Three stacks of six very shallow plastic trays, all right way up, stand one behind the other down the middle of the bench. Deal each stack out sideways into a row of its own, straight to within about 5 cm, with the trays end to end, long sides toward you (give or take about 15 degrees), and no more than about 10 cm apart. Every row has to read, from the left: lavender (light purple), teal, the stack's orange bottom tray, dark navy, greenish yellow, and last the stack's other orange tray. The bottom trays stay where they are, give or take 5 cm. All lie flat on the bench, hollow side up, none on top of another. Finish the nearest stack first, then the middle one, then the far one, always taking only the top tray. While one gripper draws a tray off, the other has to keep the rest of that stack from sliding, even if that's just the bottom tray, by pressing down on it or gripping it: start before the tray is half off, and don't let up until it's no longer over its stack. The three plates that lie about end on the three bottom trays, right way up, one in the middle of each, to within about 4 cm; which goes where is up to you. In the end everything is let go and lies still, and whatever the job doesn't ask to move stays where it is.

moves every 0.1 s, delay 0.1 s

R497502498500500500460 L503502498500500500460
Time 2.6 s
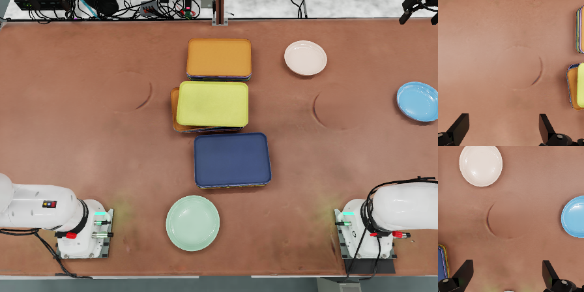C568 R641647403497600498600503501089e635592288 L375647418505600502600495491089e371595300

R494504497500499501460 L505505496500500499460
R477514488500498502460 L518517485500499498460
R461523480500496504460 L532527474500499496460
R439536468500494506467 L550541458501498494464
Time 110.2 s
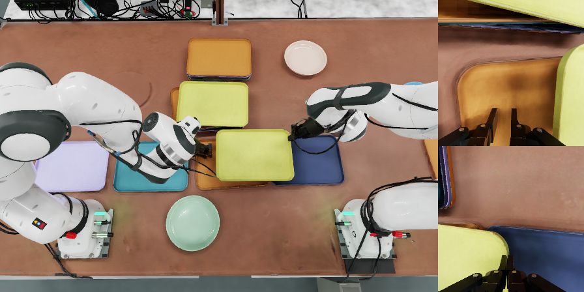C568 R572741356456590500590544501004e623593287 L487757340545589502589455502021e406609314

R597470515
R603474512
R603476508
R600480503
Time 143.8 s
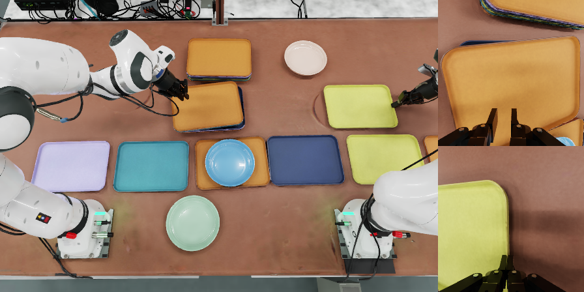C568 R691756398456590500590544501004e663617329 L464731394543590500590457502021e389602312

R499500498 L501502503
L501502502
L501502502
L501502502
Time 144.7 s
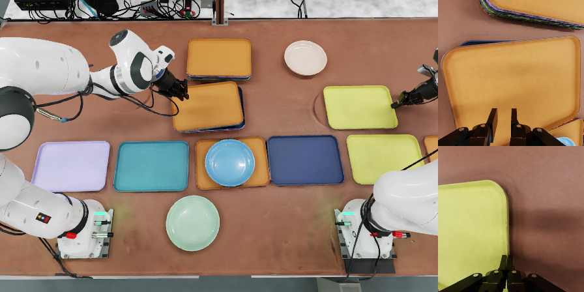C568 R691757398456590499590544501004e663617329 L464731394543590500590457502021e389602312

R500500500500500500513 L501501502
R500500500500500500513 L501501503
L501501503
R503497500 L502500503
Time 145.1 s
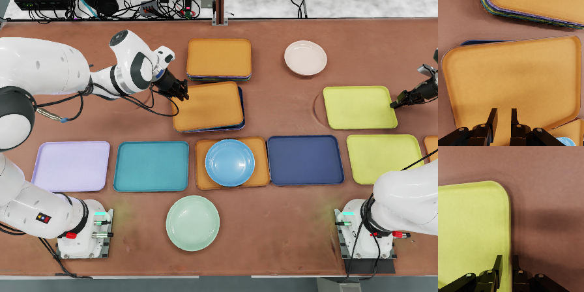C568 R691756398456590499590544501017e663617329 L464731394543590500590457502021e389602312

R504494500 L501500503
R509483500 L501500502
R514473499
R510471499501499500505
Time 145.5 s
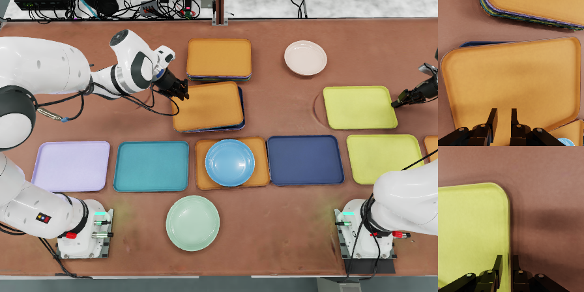C568 R692755398456590499590544501017e663616329 L465731395543590500590457502021e389602313

R504472498502498499505
R480476498504494497505
R458480499505490495500
R430481497508485493500
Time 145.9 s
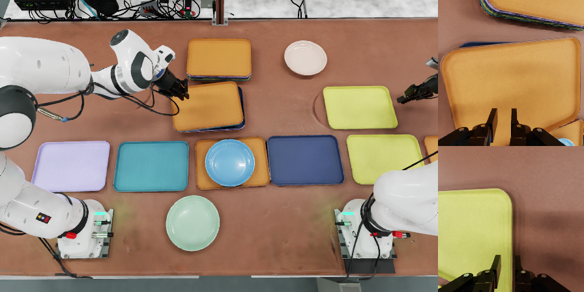C568 R691747400456590499590544505022e660613326 L465731395543590500590457502021e389602313

R411480496510480490500
R400480492512478488500
R398478488513477488500
R401479484514477488500
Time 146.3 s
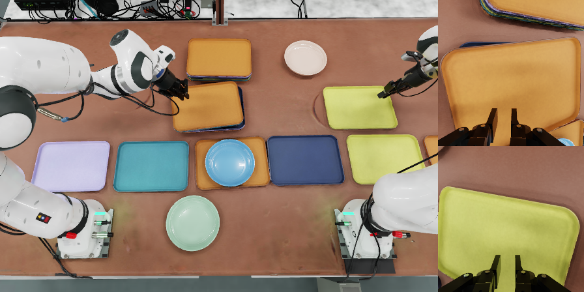C568 R663742404464593499590536526022e649605320 L465731395543590500590457502021e389602313

R405481481514477488500
R409483479514477488500
R411485478514477488500
R412487478514478489500
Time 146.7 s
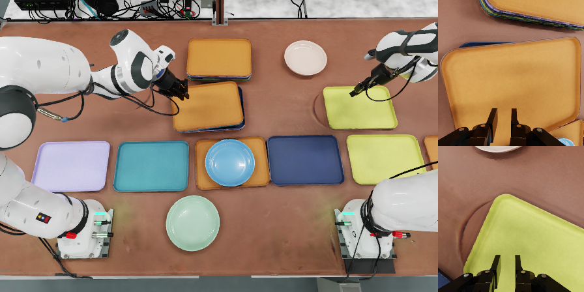C568 R632738402473596502583522551022e638598310 L465731395543590500590457502021e389602313

R413489478514478489500
R414490477514479489500
R414492477514479489500
R415493476514479490500
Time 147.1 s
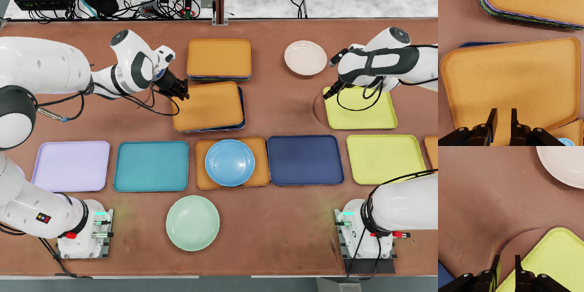C568 R607736398480598507572509569022e630596304 L465731395543590500590457501021e389602313

R415494476514479490500
R416495475514479491500
R415496475514479491500
R414499474514478492500
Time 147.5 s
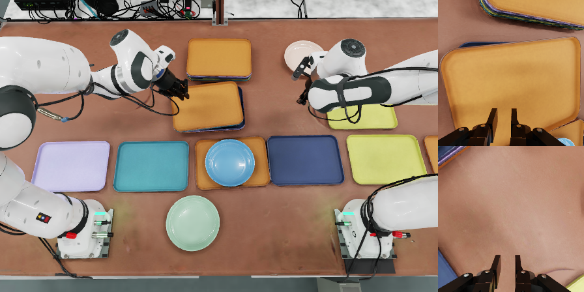C568 R575734392491598517552490585022e623595301 L465731395543590500590457502021e389602313

R411502473513478493500
R407506474511478494500
R403510475510478495500
R402514474509478494500
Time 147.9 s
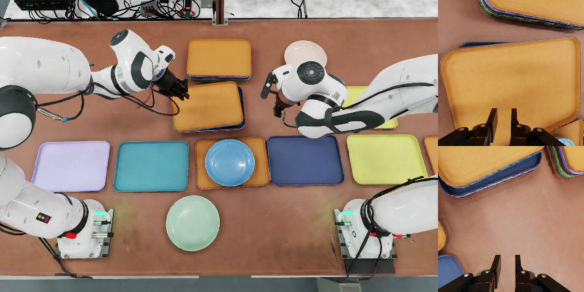C568 R549733383494595530529473592022e617597302 L465731395543590500590457501021e389602313

R403517473508478492500
R404519471508478492500
R404520470509478491500
R415521472508480492500
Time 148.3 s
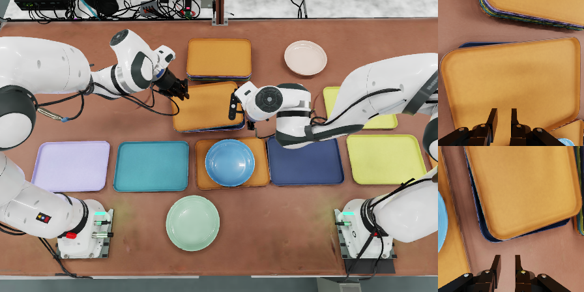C568 R522735374495592539505462592022e607602307 L465731395543590500590457501021e389602313

R426521475506483493500
R449519484504488495500
R468517492502492497500
R484518500501496499500
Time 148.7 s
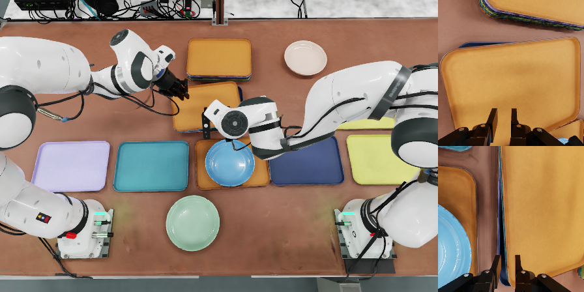C568 R505738368495590543491457590022e597607310 L465731395543590500590457501021e389602313

R493519504
R496522505
R494525503
R492523500
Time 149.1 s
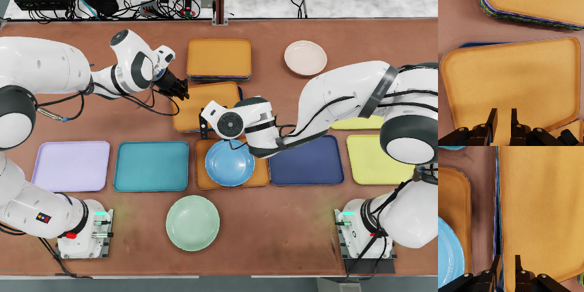C568 R504742371496589544490455589022e594611313 L465731395543590500590457501021e389602313

R490521497499497501500
R490516494499497501500
R490512492499497501500
R491509492499497501500
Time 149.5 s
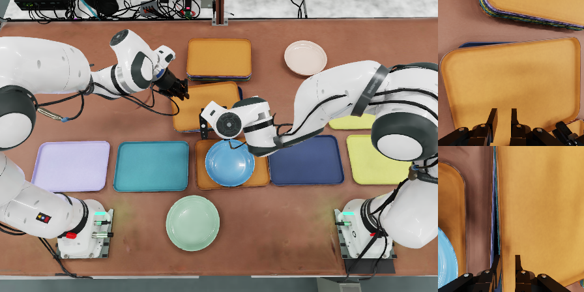C568 R504746373496589545490455589022e593613315 L465731395543590500590457501021e389602313

R492508492499497501500
R493508492499497501500
R493508492499497501500
R494507492499498501500
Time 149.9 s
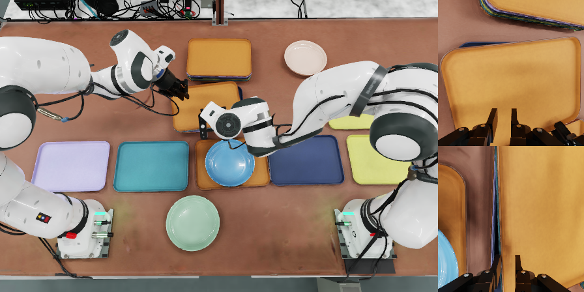C568 R503746372496589544489455589022e592613315 L465731395543590500590457502021e389602313

R496505494
R498503498
hold
hold
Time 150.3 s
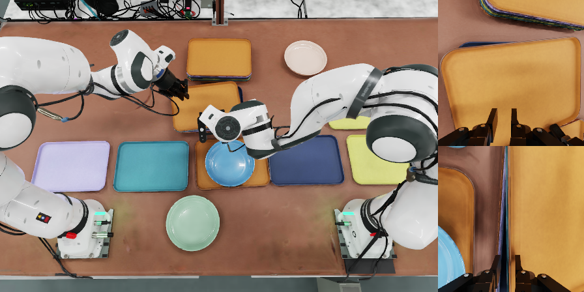C568 R501748370495590544488456589022e591614315 L465731395543590500590457502021e389602313

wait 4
R500499499
R501499498
R501498498
R501497497
R501497497
R501497497
R501497497
R501497497
R501498497
R501498498
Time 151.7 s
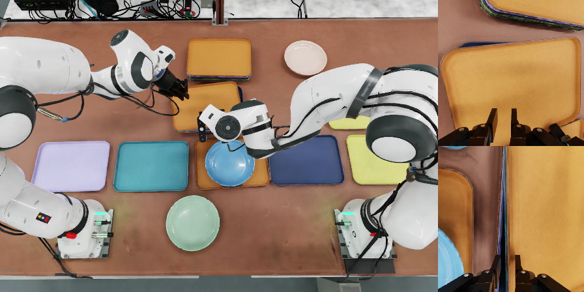C568 R501748370494590544488456589022e591614315 L465731395543590500590457502021e389602313

R502498499
R503498500
R503498500
R503498500
R503498500
R503498500
R503498500
R503498500
R503499499
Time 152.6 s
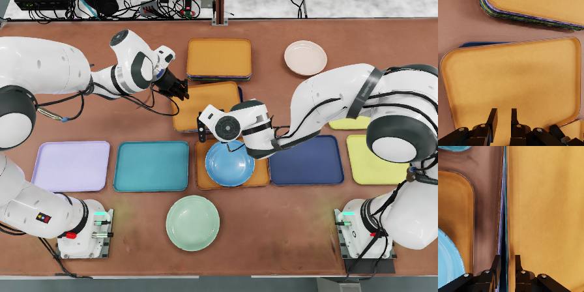C568 R501747370494590544488456589022e591614314 L465731395543590500590457501021e389602313

R503500499
R503500499
R503501499
R502500499
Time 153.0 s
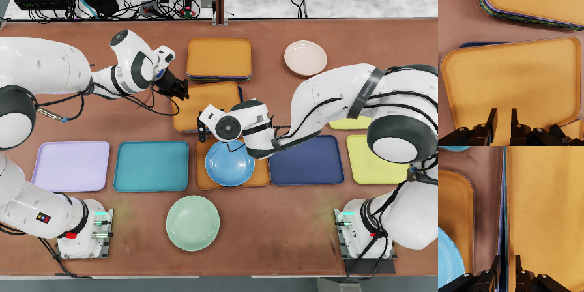C568 R501747370494590544488456589022e591613314 L465731395543590500590457501021e389602313

hold
hold
hold
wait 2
R500500500499500500478
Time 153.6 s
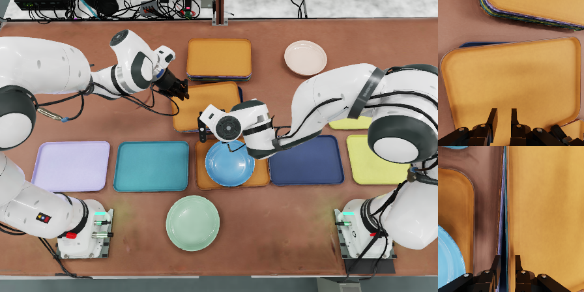C568 R502747370494590544488456589022e591613314 L465731395543590500590457501021e389602313

R500500500499500500478
R500500501499499500479
R500500500499499500495
hold
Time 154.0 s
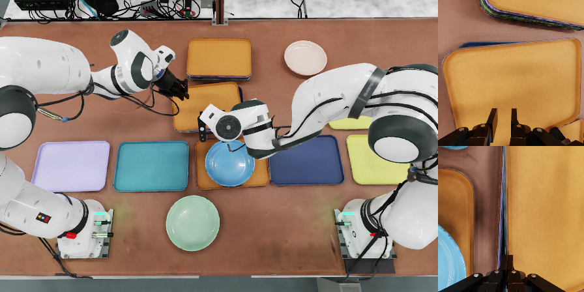C568 R502747370495590543489456589003e591613314 L465731395543590500590457501021e389602313

hold
hold
hold
hold
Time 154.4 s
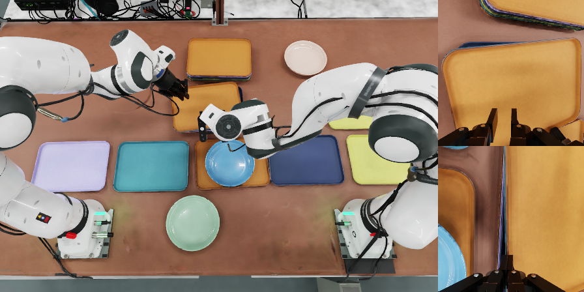C568 R502747370495590543489457589003e591613314 L465731395543590500590457501021e389602313

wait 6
R499498500
R499495500
R499487500
R499478500
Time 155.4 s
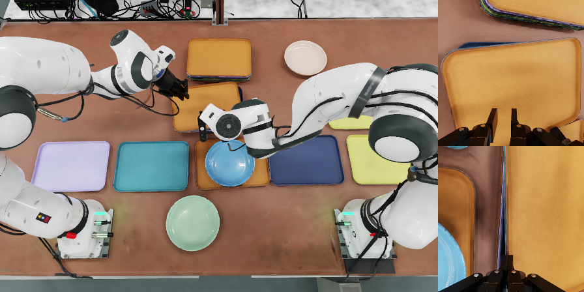C568 R502747370495591542488457590003e592613314 L465731395543590500590457501021e389602313

R500476500
R501477501
R512483501502502500497
R521489500502504499497
